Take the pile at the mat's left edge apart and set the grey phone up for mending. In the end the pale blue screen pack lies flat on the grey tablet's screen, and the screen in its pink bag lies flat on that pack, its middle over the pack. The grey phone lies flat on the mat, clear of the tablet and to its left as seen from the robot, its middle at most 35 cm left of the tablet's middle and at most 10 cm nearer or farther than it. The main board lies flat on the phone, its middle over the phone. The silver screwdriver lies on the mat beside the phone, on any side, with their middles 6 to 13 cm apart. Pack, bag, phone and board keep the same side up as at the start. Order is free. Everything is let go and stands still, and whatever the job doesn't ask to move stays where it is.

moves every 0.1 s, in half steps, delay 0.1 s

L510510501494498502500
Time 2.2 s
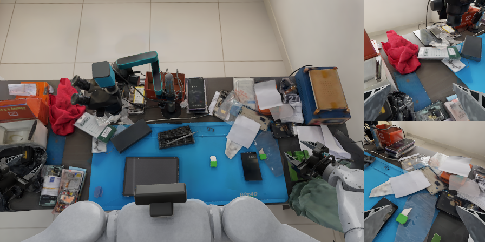C568 R609760326455557569583500555082e604683225 L362758312535557575589503455083e379671219

L520518499488496503500
L540532500474492506500
L550544499459486512500
L564546502447484515500
L568548500437482516500
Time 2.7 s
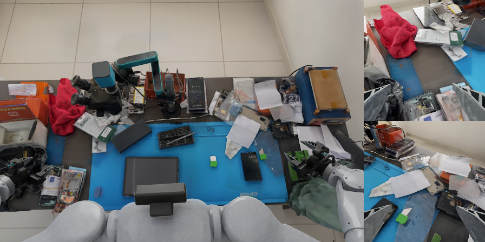C568 R609760326455557569583500555082e604683225 L369767312524576561593499464083e379669220

L576548504435482516500
L580550507437484516500
L576548508445486513500
L571546512453490511500
L553534511469494508500
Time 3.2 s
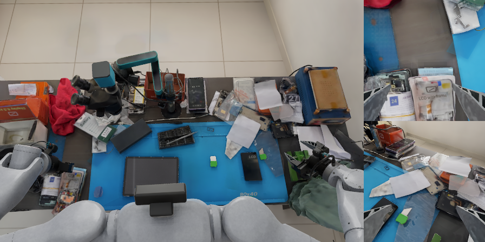C568 R609760326455557569583500555082e604683225 L384780310503599512599499485083e373676235

L541524512484498503500
L516516499490500501500
L506510494494502500500
L500504494
L500502496
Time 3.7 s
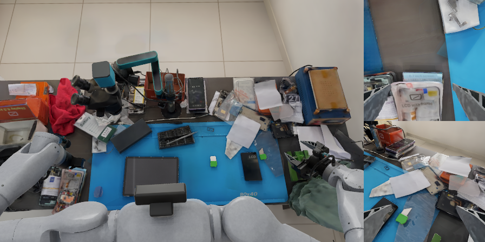C568 R609760326455557569583500555082e604683225 L390784312500600501599500486083e371681247

hold
hold
hold
hold
hold
hold
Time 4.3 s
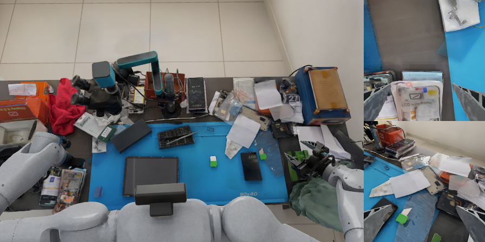C568 R609760326455557569583500555082e605683225 L390784312500600500599500486083e371681247

R488502503500498498500 L502512506
R476506505498496498500 L503522512500498500500
R441512511496486494500 L505546514
R417518515497480488500 L505564512
R382522523495468482493 L506560498
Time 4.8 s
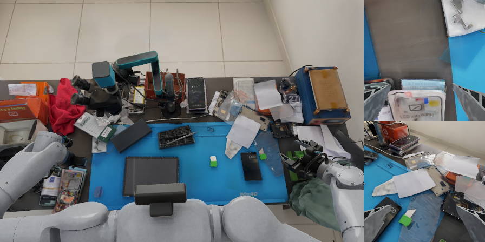C568 R601762328453560565580497560082e605683227 L390790314499600501599501487083e370686249

R366528524493458478493 L505544488
R354526527493450476493 L499524484
R352528525492446473500 L499514480
R350526527490442469494 L499506488500498500460
R350526529490438467495 L498502492500498500460
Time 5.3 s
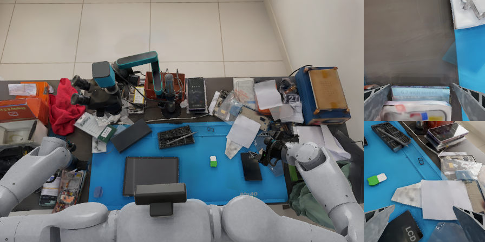C568 R570770333449576541550487586072e609683241 L391798312500600501599500487079e371689251

R348526529492436469494 L500502498500500500460
R346528527490438469500 L500502498500500500460
R346526527490440469494 L500502498500500500460
R346524529492440471500
R348526529494444474494 L500494498
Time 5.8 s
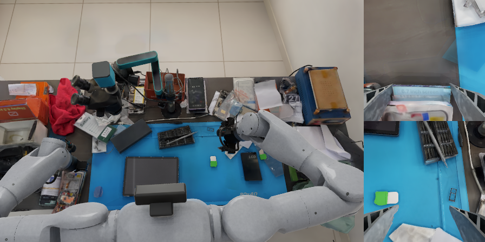C568 R536778339462592508497490599063e606688279 L391798311500600501599500488075e371689250

R350526529493450476500 L500484498
R368524522493460480495 L498466500
R387522519497470486500 L498452504
R423516513499482490500 L496458506
R451512507498490494500 L496470506
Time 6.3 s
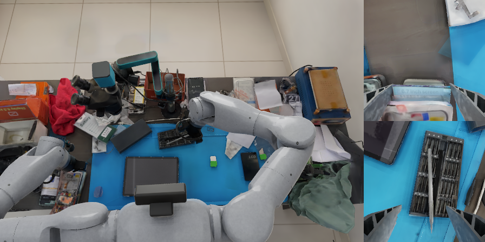C568 R504783346479598493462499593056e581691313 L391791311500600500599500488075e370685249

R478506503 L498484504
R494504500 L500492504
L500496504
L498496504
L498498504
L498498504
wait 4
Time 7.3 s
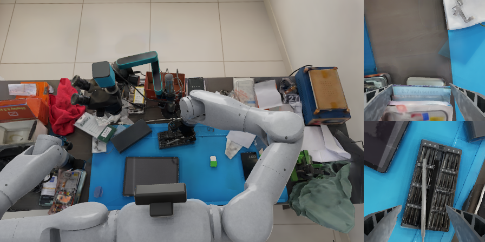C568 R501784346481598492461500592056e576692316 L391789311500600501599500488075e370684248

R498512500500500500484 L510500499500496500490
R498526500500500500484 L520500499500492500490
R498540498500498500475 L544500501500484500490
R498544498500498500483 L562500502500474500490
R498538498500500500490 L580498501500462498490
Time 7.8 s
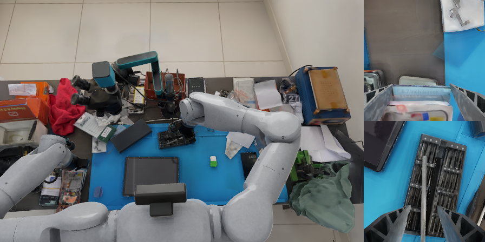C568 R501791346481598492461500592026e575695317 L397789311499600500600501501075e371686249

R498528500 L586498501500452498490
R498514500500500500475 L590500499500446498490
R498504500500500500476 L590500499500444498490
R498500502502500500489 L590500497500442498490
R498500502502500500493 L590500497500440498490
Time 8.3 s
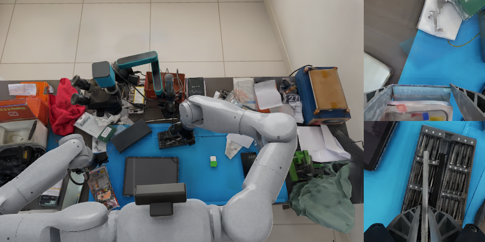C568 R501794346481598492461500592008e574697317 L418789312499600501586501551075e372696255

R498500500500500500493 L590500495498442498490
R500500500500500500493 L593500493498442498490
R500492500 L596500496498444496490
R500482500 L598500496500448496490
R500464502 L586504495500458498490
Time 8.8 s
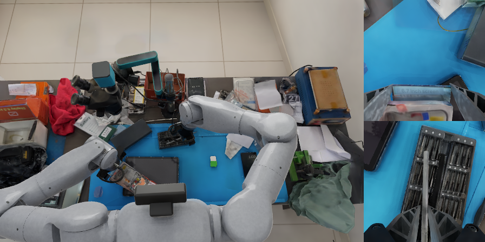C568 R501794346481598492461500592008e574697317 L437788312499600501551500586075e376708263

R498448504 L579510493498468498490e529532554
R498454506 L554524495498482498490e521516543
R498466504 L532534500
R500482502 L514534497
R498490502 L506530494
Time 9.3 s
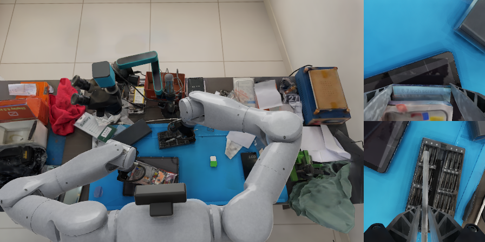C568 R501785346481598492461500592008e575693316 L450794312500600501533500594075e382717272

R498496502 L502516494e500494508
R498496502 L502506494e498492508
R498496502 L498502496
R498496502 L498504496
L498504496
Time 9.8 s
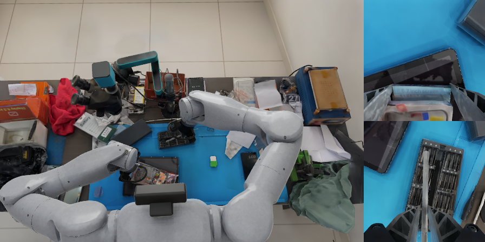C568 R501785346481598492461500592008e576692316 L451796312500600500533500594075e383717273

L498502496
L498502496
L498502496
L498502496500498500514
L498502496500498500509
L498502496498500500507
L498502496
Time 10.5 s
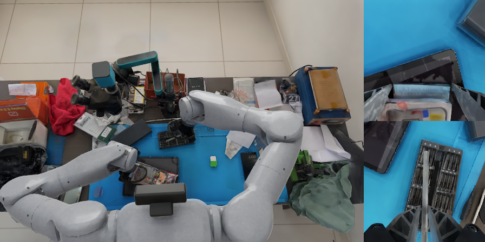C568 R501785346481598492461500592008e576692316 L451796312500600501532499595080e383717273

L498502496
L498502496
L500502496
L500502496
L498490496
L496478498
R491500489 L490450501
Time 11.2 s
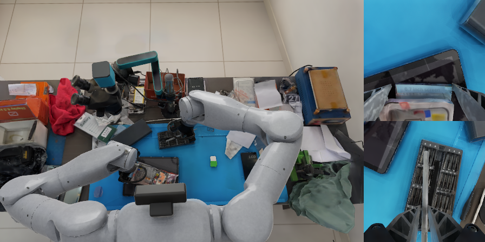C568 R501785346481598492461500592008e575692317 L450795311500600499533501595081e382715273

R481500481 L486432503
R454500457500502502493 L458448496504516500500e465434480
R436502436500506502493 L433472484502532500500e457420455
R413502411500508502493 L402492470502550502500
R400502398498510500493 L394500466502562502500
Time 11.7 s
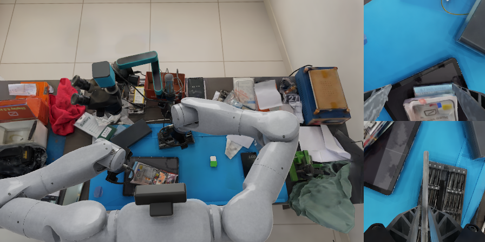C568 R490785336481598495468499595008e571695318 L439785308501600501554499584081e375701265

R390502387498512502493 L392504460500566504500
R388502387498514502493 L398504462498566502500
R389502381496514502493e387460543 L402504460498568502500
R392502391502516496493e359444544 L400506462500568502500
R385502381504518494493e346478527 L398506460498566502500
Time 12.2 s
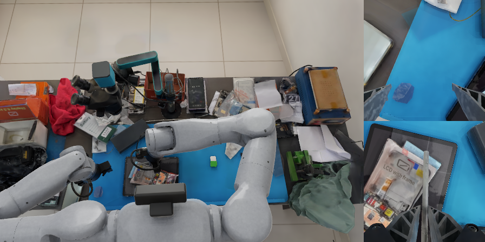C568 R465784313477597494481501598008e553700322 L414786299501600501594499533081e371683246

R378504369504520494493e337514508 L392506458498566504500
R374504360502518494493e328524492 L398504460498554504500
R372504356502514496493e321516475 L406504458496542502500
R391518375502506498493e344510465 L434504472498526500500
R417534405502498500493 L455502479498512502500
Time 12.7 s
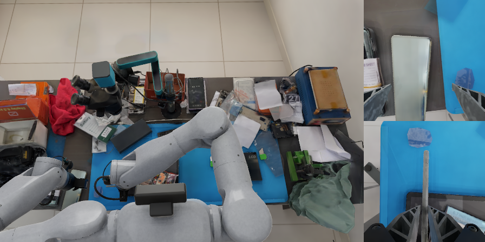C568 R438785286479598499497500600008e523701322 L391787291500600500599500488081e373672236

R455552449 L483500491
R474560464 L494500498
R491550483e475514484
R499536488e485504491
R502518500 Le500490508
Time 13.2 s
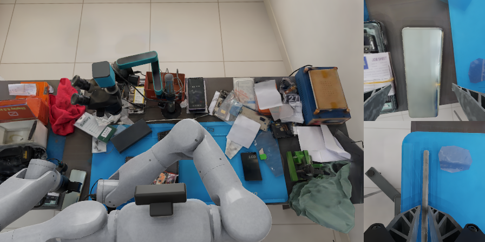C568 R431796279479598499496500600008e509705316 L389787290500600500599500486081e374670235

R502508500 Le500490508
hold
hold
hold
hold
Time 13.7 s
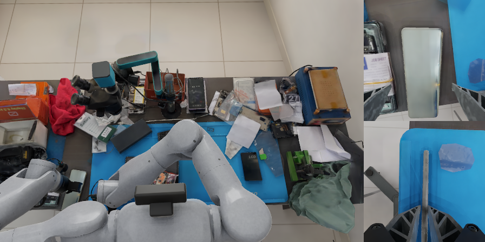C568 R431797279479598500496500600008e508705316 L389787290500600500599500485081e374669236

hold
hold
hold
hold
R500500500500500500514 L502512500500498500494
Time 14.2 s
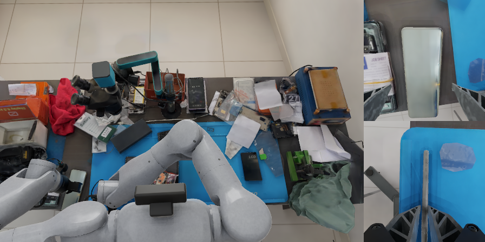C568 R432798279479598500496500600008e508705316 L389787290500600500599500485081e373670236

R500500500500500500513 L504524500500498500494
R500500500500500500510 L504544500500498500493
L504556500
R502486500 L504548496
R504470500 L502536496
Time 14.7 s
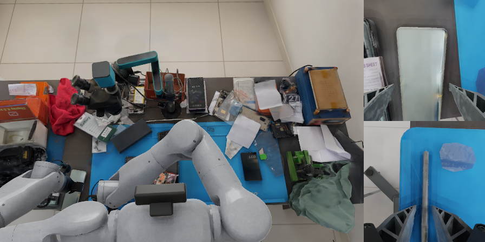C568 R432797279479598499496500600020e509704317 L390797290500600501599500487073e372674240

R514440505 L500518498498500500460
R523420509 L500508498498500500460
R563436524500502502508 L500504498500500500460
R598460538502506502508e584434541 L500502498500500500460
R631480552502510500514e612432539 L500486498500500500460
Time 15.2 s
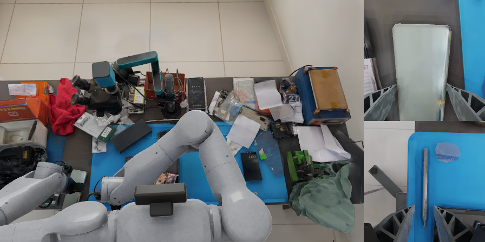C568 R443784281478598499498501600027e521695322 L390799290500600500599500487064e372675240

R647486557502510498510 L500468498
R655490557500512498515 L498456500
R655490555500514498510 L498454504
R655490553500516498515e664442478 L498472504
R655488553500516500510e665438454 L498490504
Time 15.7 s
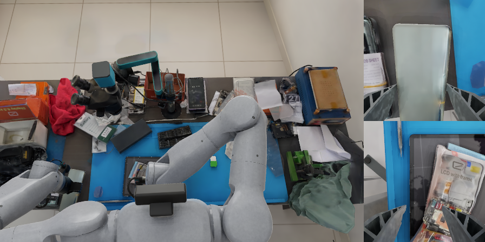C568 R476782292479598501505500600047e551684324 L390791290500600500599500487064e373671238

R653486555500516500515 Le499490510
R655488555500518498510 Le499490510
R653488553500518498515
R651486553500518500510
R631486550502516500512
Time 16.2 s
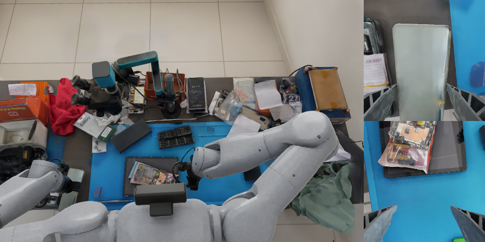C568 R513780304480598502514501599070e588671305 L390790290500600500599500487064e373670238

R611486547502514500507e569474384
R574490534502510502506e536478426
R546490529504506502500
R521494515
R505496510
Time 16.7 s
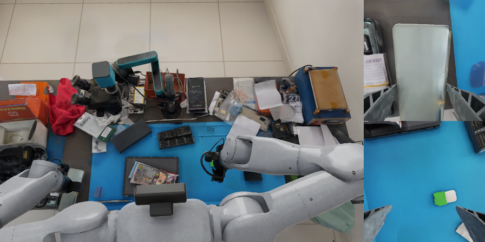C568 R534778311479598504520501598081e603666284 L390790290500600500599500487064e373670238

R500498504
hold
hold
L514500505
L527500510500498500490
L565500524500494500490
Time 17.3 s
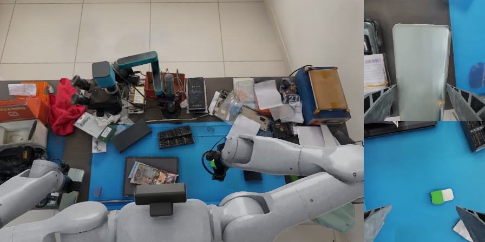C568 R534778311479598504520500598081e603666283 L392790291500600500599500488064e372673240

L590500535500490500490
L625500549500488496490
L639498558502486498490
L633500554502490496490
L616502545502494496490
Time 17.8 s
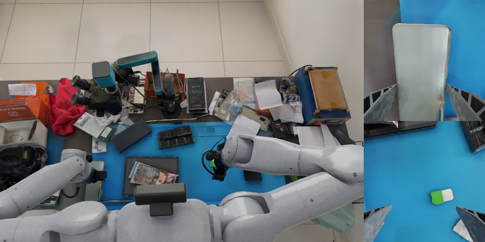C568 R534778312479598504521500598081e603666283 L419790301499600499600501502064e371688250

L568520528
L537534516
L510540503
L506534496
L502520496
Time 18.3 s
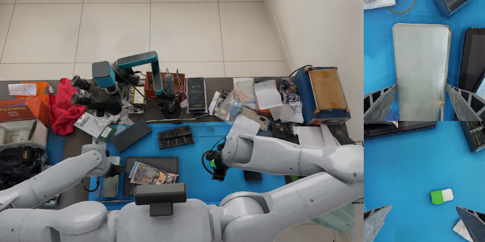C568 R534778312479598504521500598081e603666283 L428796305500600501600500503064e373700258

L502508498
hold
hold
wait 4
L502502498500500500514
L502502498500500500507
